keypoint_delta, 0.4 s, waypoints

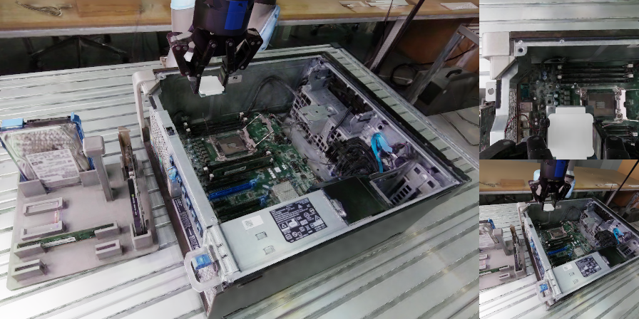R -7 282 412, -7 98 16, 91 0 42, 43. Camera 494, 12 74 66, 99 -16 0

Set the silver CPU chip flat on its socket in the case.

R565595545537500517463500483
